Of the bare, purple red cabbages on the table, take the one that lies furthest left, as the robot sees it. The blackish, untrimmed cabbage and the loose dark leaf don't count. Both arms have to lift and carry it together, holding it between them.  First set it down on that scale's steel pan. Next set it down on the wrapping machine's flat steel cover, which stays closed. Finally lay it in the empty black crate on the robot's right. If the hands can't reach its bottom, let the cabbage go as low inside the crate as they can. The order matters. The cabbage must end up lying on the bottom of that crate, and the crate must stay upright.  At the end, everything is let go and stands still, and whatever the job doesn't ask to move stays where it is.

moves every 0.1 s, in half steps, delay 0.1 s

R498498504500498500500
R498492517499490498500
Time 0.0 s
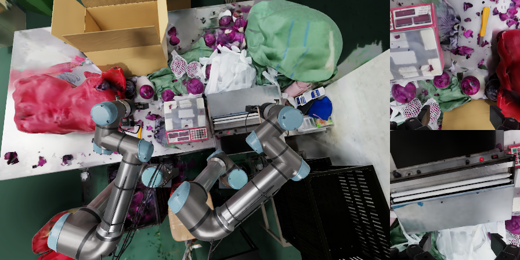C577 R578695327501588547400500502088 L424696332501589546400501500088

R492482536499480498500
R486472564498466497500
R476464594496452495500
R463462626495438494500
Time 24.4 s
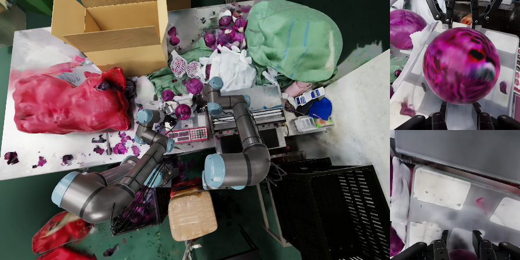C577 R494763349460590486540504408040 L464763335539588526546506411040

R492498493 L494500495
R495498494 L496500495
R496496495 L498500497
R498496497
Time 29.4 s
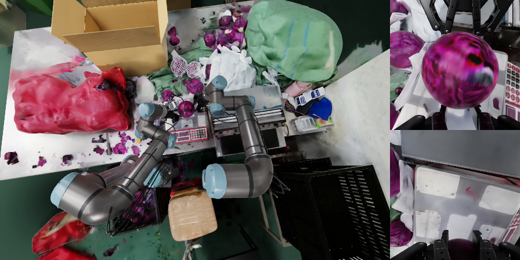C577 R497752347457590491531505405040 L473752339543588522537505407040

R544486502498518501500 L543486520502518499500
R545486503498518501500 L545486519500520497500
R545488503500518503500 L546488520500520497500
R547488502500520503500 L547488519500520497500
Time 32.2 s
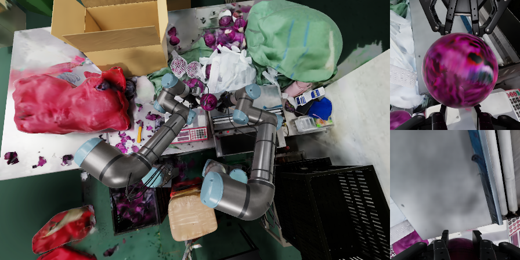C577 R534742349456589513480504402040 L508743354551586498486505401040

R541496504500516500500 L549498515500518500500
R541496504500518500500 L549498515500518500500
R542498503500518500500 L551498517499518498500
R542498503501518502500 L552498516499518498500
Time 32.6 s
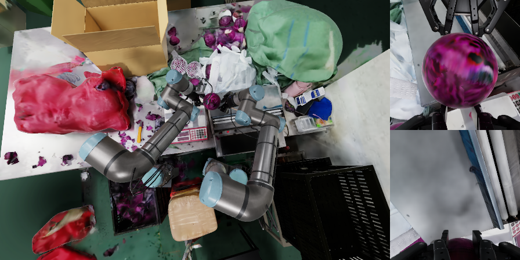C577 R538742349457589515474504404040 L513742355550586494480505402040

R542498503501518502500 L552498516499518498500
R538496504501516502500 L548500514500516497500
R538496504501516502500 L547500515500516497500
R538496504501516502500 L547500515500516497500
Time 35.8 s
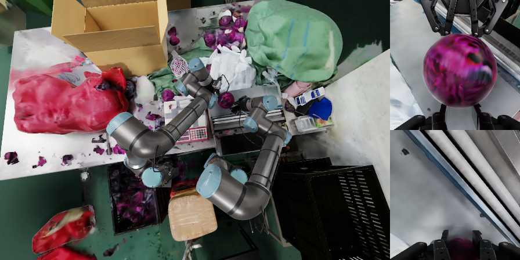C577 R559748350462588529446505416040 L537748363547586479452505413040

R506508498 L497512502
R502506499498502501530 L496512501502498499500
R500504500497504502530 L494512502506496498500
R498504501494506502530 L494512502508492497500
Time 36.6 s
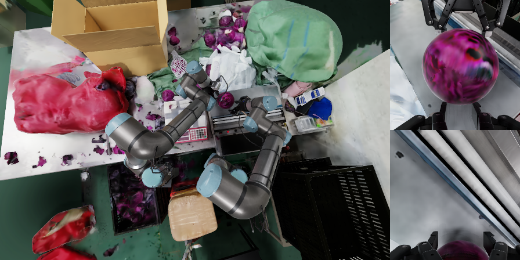C577 R559749349462588528444502417070 L536750364550585484455510411040

R502502499 L492506503506492495500
R502502499497504502500 L492506503505494496500
L494506502503496498500
L496504501
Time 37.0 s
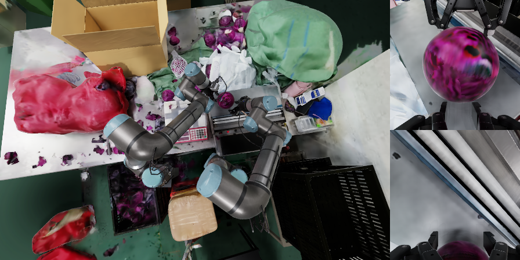C577 R559750349462588527443501418070 L535750364552584488458513410040

L496504501
L498504501
L498504501
hold
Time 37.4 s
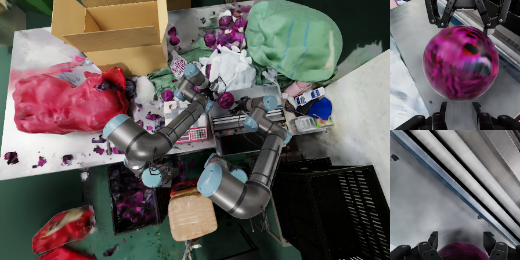C577 R559750349461588527442500418070 L535750364552584488458513410040

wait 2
R495500504 L506502495
R490500507 L514502492
R489500508 L517502489
R486500511 L522500489
R484500512 L523500487
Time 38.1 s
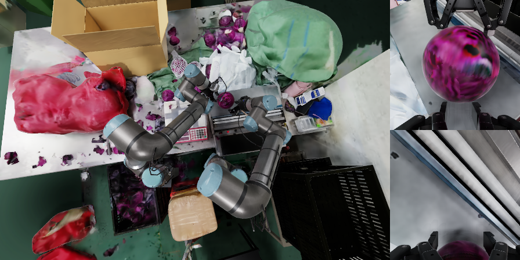C577 R558750349461588527442500418070 L536750364552584488458513410040

R487498510 L517500489
R490498507 L512498493
R494492505 L508494494
R497488502 L505488496
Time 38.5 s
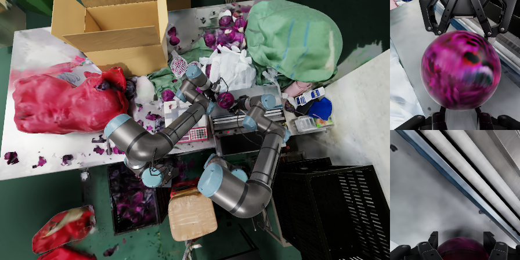C577 R557750351461588527442500418070 L538750363552584488458513410040

R497478500 L505478496
R497470500 L503466498
R497462500 L504456499
R497456500 L504450499
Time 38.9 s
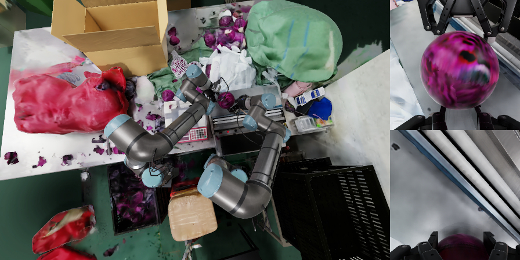C577 R557747351462588527442500418070 L538749363552585488458513410040

R498464501 L504460499
R497474500 L504468499
R497484500 L504478499
R497490500 L504486499
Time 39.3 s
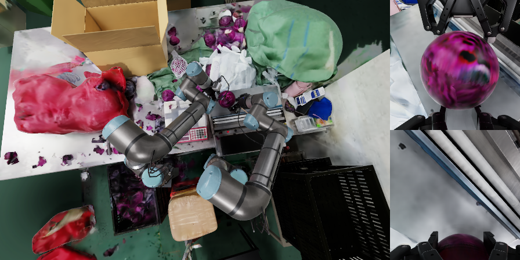C577 R557743351462588527442500418070 L538745363552585488458513410040

R497494500 L504488499
R498496501 L504490499
L504492499
L504494499
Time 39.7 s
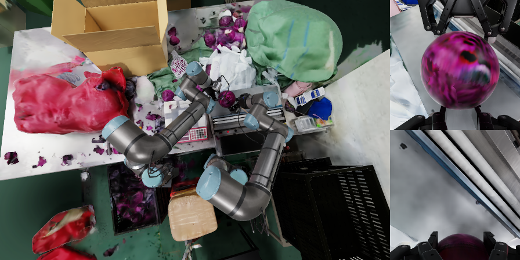C577 R557743351462588527442500418070 L538744363552585488459513410040

L503496498
L503496498
L503496498
L503498498
L503498498
L503498498
L503498498
L503498498
L503498498
L503498498
R492492493500508500500 L502490496502508499500
R487484487502516499500 L501482494503518498500
R483478481502522499500 L501476492502524496500
R479476476503528498500 L500474490502530496500
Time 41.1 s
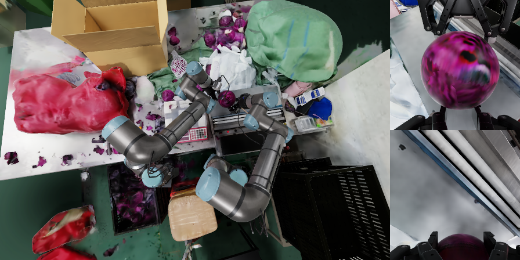C577 R556741350463588528439500421071 L537743363552585487455514412040

R477476473503530498500 L499474486502532496500
R475476471505532496500 L498474484502534496500
R475476471505530496500 L498476484501532494500
R475478471505530496500 L498478481501532494500
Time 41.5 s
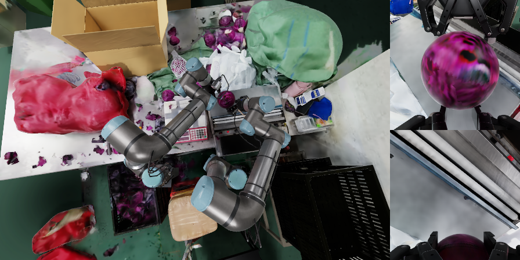C577 R554738346468589534429502429071 L537739362551584482444516419040

R474478469505530496500 L497480480501530494500
R475480467505530496500 L497480477501530494500
R476480468503528498500 L497482477501530494500
R475482467503528498500 L496482475502530496500
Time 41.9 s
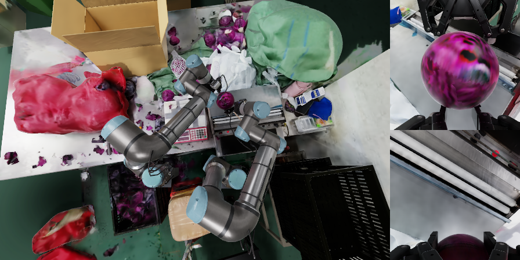C577 R551736343474589538422504437071 L536737360550584477436518425040

R475482467503528498500 L496482475502528496500
R475484467505528496500 L497484472502528496500
R473484465505528496500 L495484471502528496500
R476484468505526496500 L494484472502526496500
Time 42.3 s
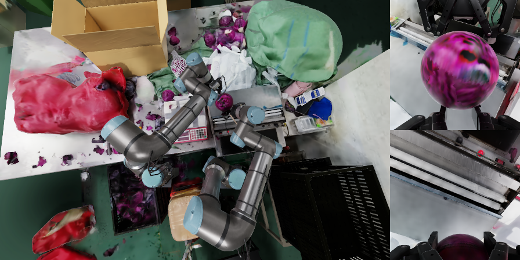C577 R548734338480589542415505447071 L535735357548583472428519433040

R476486468505524496500 L494484469502526496500
R476486465505522496500 L494484469502524496500
R476486465505522496500 L495482466502524496500
R475486464505522496500 L493482465502524496500
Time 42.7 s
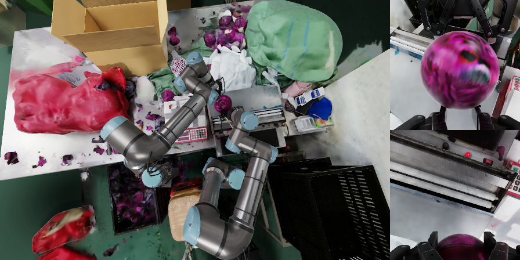C577 R545732334485588545410507456071 L534733355546583468422521442040

R475486464505522496500 L493482465504524495500
R477486467505520496500 L495484466502522496500
R479486466505520496500 L495484464502522496500
R479488466505520496500 L496484462502520496500
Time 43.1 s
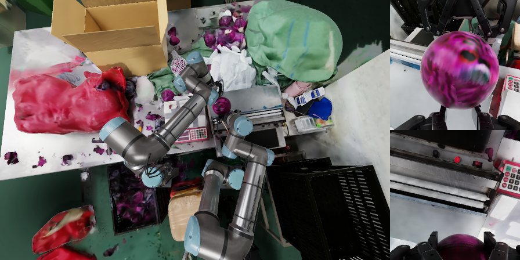C577 R542731330491588547407509464071 L533732351544583465417523450040

R478488464505520496500 L495484461503520498500
R476488463505520496500 L494484459503522498500
R475488461504520499500 L493486458503522498500
R478490464504520499500 L494488459503520498500
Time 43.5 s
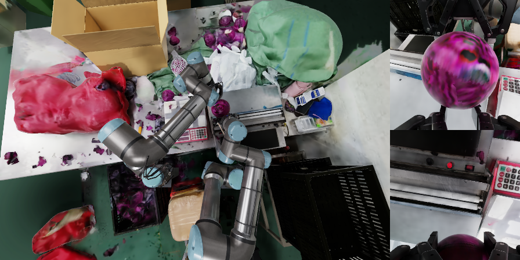C577 R539729324497587549404512474071 L532729347542583463413525458040

R479490463504518499500 L496488458503520498500
R479490463506518498500 L494490456503520498500
R480490460505518496500 L496490455502520496500
R480490460505518496500 L495490454502520496500
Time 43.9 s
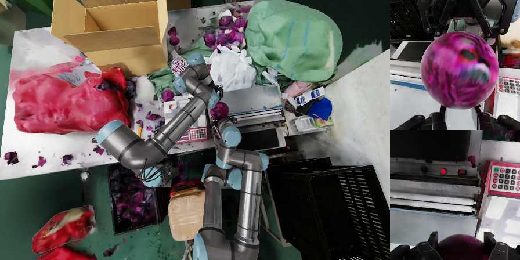C577 R536728320502586550403513481071 L531728342540583461410527466040

R480490460505518496500 L496490452502520496500
R482490463506518498500 L496490455502518499500
R482492461504516499500 L496492452502516499500
R482492461504516499500 L496492452502516499500
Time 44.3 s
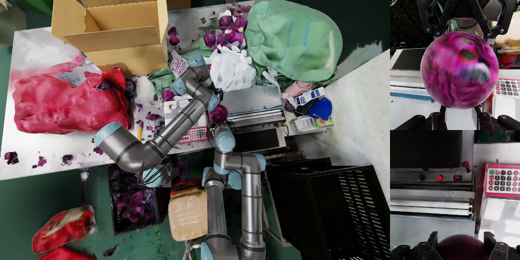C577 R534727315507585552402514489071 L531726338538583459408529473040

R484492459504516499500 L497492450502516499500
R484492457505516496500 L496492448502516499500
R484492457505516496500 L497492447502516499500
R487492460505514496500 L497492450500516497500
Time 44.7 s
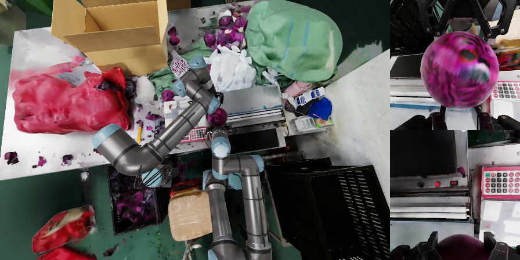C577 R532726310510585552401515495071 L530725334536584458407529478040

R487492460505514496500 L498492448500514497500
R488492458503512498500 L498492448502514496500
R490492457503512498500 L499492446502512496500
R489492456503512498500 L499492446502512496500
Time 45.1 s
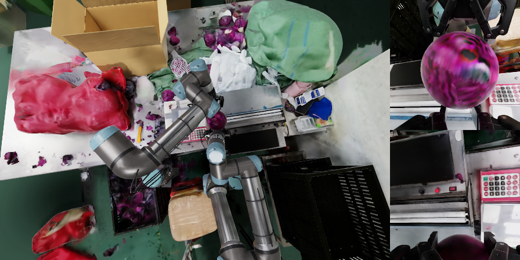C577 R531725305514584552401516501071 L530724328534584457406531484040

R489492456505512496500 L500494444500512497500
R491492459506512498500 L500494447502512499500
R491492459506510498500 L500494447502512499500
R493492458506510498500 L502494446502510499500
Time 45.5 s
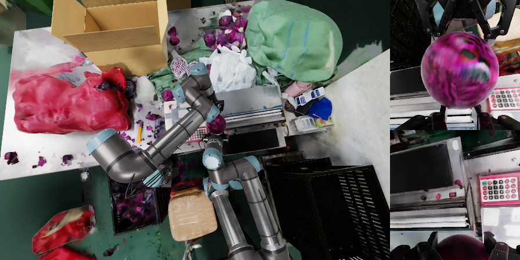C577 R529725299518583553402518506071 L529723323534584457406532489040

R493492458503510498500 L502494446500510497500
R494492456503510498500 L502494443500510497500
R494492456503510498500 L502494443500510497500
R496492458503508498500 L502496446500510497500
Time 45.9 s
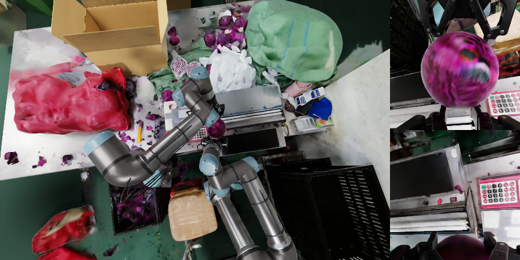C577 R528724293521582553402519510071 L529722317532584457406533494040

R496492458505506496500 L503496445500508497500
R498492458505506496500 L503496445500508497500
R499492456505506496500 L503496445500506497500
R499492456506506498500 L505496444500506497500
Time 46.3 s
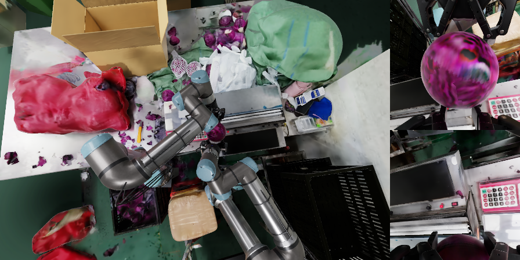C577 R528724288524581553403520513071 L529721312532584456406534497040

R500492454506506498500 L505496444499506498500
R500492454506506498500 L505496444499506498500
R500494460504504499500 L504496446
R501494459503504498500 L504496446499504498500
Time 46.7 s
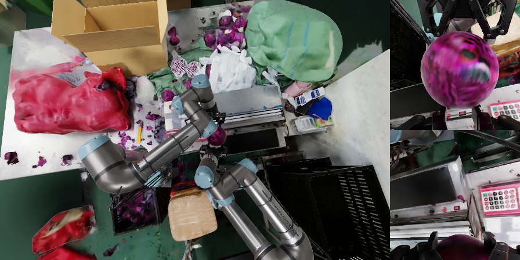C577 R528723282526580554403520516071 L530721306532584456406535499040

R502494460 L506496448
R504494459505502496500 L506496445499504498500
R504494456505502496500 L506494445
R506494455506502498500 L506494442499502496500
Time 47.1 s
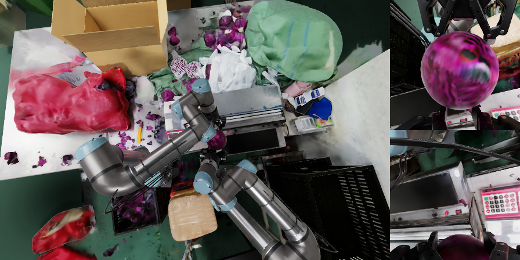C577 R528723276527580554404521517071 L530720300531584456407535501040

R506494455506502498500 L506494442
R504494459 L507496447
R507494460 L507496447
R507494460506500498500 L508496448
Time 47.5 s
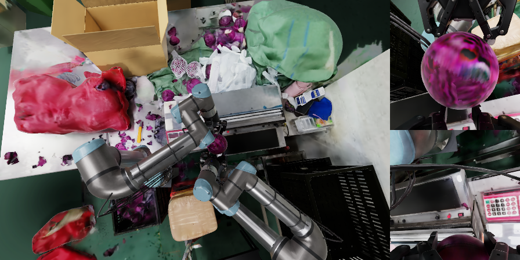C577 R529722271528579555404522518071 L531719294533584457407537502040

R508492458 L509496446
R510492457506498498500 L509496446
R510492457505498496500 L510496444
R510494460505496496500 L508496448
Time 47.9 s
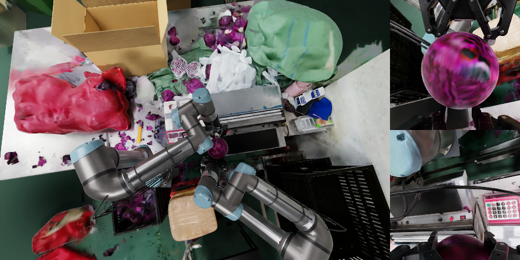C577 R530722265528578556404522518071 L532719288533584456407537501040

R511494462504496499500 L508498448498500497500
R512494460504496499500 L510498450
R512494460504496499500 L511498449496498498500
R514494459504496499500 L513498447
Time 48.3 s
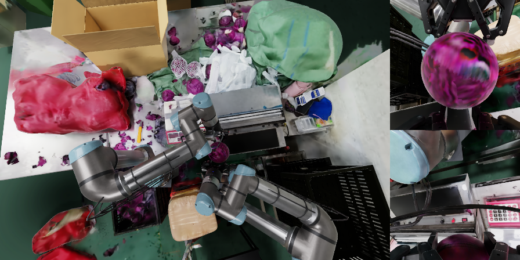C577 R531722260528577558404523517071 L533718283534583456407538501040

R516492458504494499500 L513496447496496498500
R514494462504494499500 L512498450
R515494461503494498500 L512498450496496498500
R516494462503494498500 L512498450496496501500
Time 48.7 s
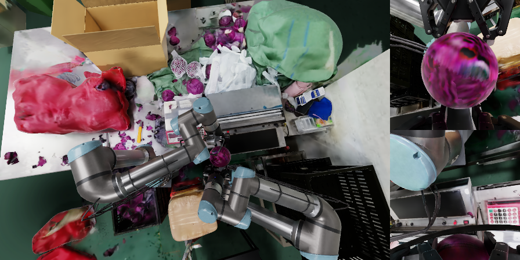C577 R533721254527576559404523515071 L534718277535583456408539499040

R518494461503494498500 L512498450496496501500
R518494461502492499500 L514498449496494501500
R520494460502492499500 L515498451494494499500
R518494464503492500500 L515498453494494499500
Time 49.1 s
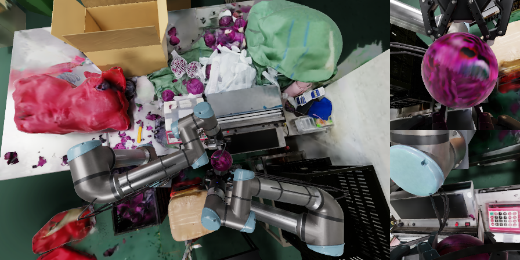C577 R535721250526576560404523512071 L536717273536582456408539497040

R519494463503492500500 L515498453494494499500
R520494464503492500500 L515498453494494499500
R522494463500490500500 L516498452494494499500
R522494463500490500500 L518498454493492500500
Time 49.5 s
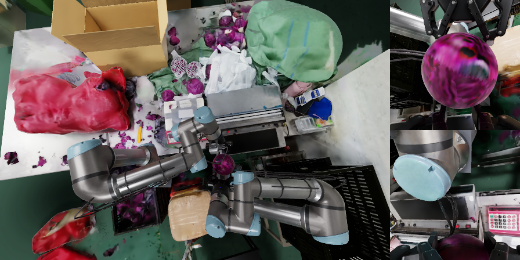C577 R537720245524576561403523509071 L538717268538581456408539494040

R524494462500490500500 L519498453493492500500
R522494466500490500500 L517500457493494500500
R525494466500490500500 L517500457493492500500
R525494466500490500500 L520500457494492499500
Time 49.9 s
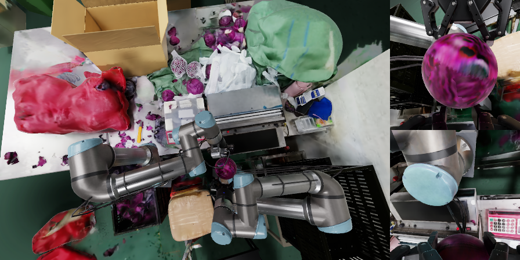C577 R541719240521576561403523505071 L540717262539580455408539489040

R526494465500488500500 L520500457493492500500
R527494467500488500500 L522500456493492500500
R527494467500488500500 L522498456493492500500
R526496468499488498500 L520498460493492500500
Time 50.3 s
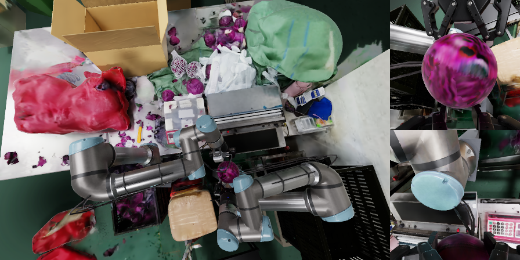C577 R544719236518576562403523501071 L542716258541579455409538485040

R527496469497488500500 L520500460492492499500
R527496469497488500500 L522500460492490499500
R530494470497488500500 L524500459492490499500
R531494469497488500500 L524498459492490499500
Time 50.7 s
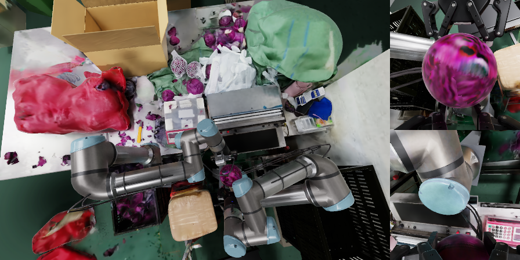C577 R547719231516577561403523496071 L545716254543578454410538481040

R531494469497488500500 L524498459492490499500
R528494471497488500500 L524498462492490499500
R531496471497488500500 L524500462492490499500
R532496473497488500500 L525500463492490499500
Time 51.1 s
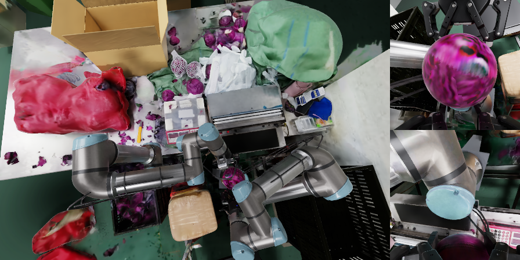C577 R552718227512579561403523490071 L548716249545576454411538475040

R534496472496486501500 L526500462492490499500
R534496472496486501500 L529500463492490499500
R535494470496486501500 L529500463492488499500
R535494470496486501500 L529500463492488499500
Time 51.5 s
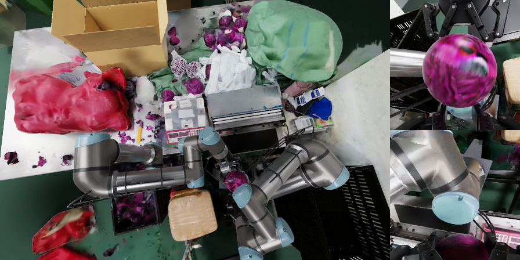C577 R556717223509580559404522484071 L551716245548575454412537469040

R531494474497488500500 L526500465492490499500
R532496476497488500500 L527502467492490499500
R533496477494488499500 L529502468492490499500
R535496476494486499500 L530502467492488499500
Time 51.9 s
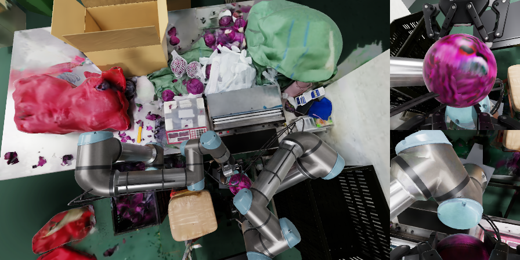C577 R560717220506581558405522480071 L554716242550573454414536464040

R537496476494486499500 L532502466492488499500
R539496475494486499500 L532502466492488499500
R539496475494486499500 L532502466492488499500
R535496476496488501500 L530502467493490498500
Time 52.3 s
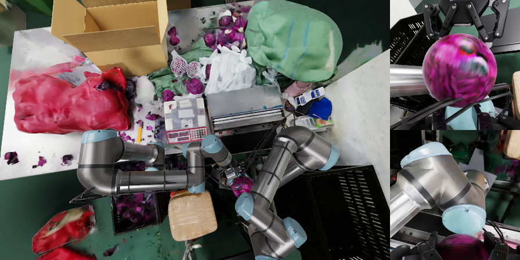C577 R565716217503583556406522473071 L558716238553571454416535458040

R536498478494488499500 L531502469493490498500
R536498478494488499500 L531502469492490496500
R537498479494486499500 L533502470492488496500
R539498478494486499500 L534502469490488497500
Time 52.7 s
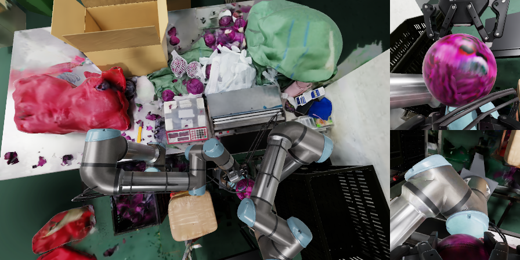C577 R570716214501585553408521468071 L561717235556570455419535453040

R539498478494486499500 L534502469490488497500
R540498477494486499500 L536502468490488497500
R540498477494486499500 L536502468490488497500
R535498480494488499500 L533502470493490498500
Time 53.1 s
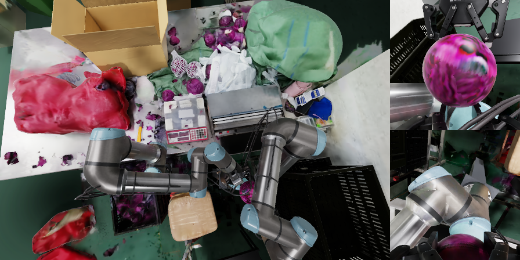C577 R574716211499586551410521463071 L565717232558568455421534448040

R537498482494488499500 L534502472493490498500
R537500482494488499500 L535504473493490498500
R539500482494486499500 L535504473493488498500
R541500481494486499500 L537504472492488496500
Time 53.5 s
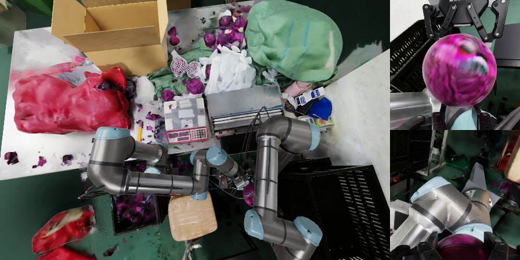C577 R580715209497588548412520457071 L569717228561566456424533443040

R541500481494486499500 L538504471492488496500
R541500481494486499500 L538504471490488497500
R543500480493486500500 L538504471490488497500
R538500484494488499500 L535504473493490498500
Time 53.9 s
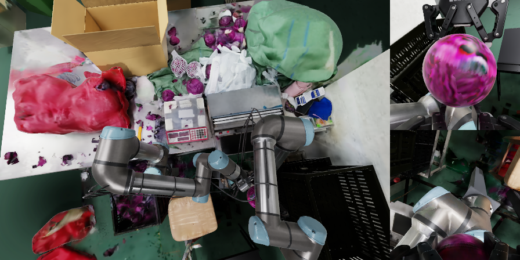C577 R585715206495589545415520452071 L574718225564564457428531438040

R538500484494488499500 L536504475493490498500
R539502485494488499500 L537504476493490498500
R541502484494488499500 L539504475493490498500
R543502484494488499500 L541504474492490496500
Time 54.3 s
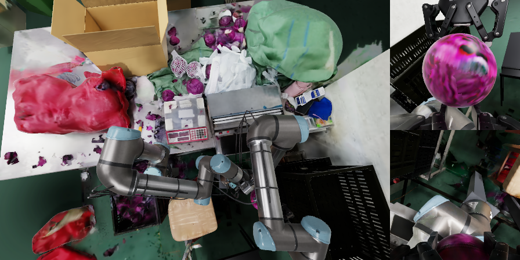C577 R590715204493590542417519447071 L578719223566562459431530434040

R543502484494488499500 L542504476492488496500
R545502483494488499500 L542502476492488496500
R545502483494488499500 L542502476493488498500
R541502484494490499500 L539502478493490498500
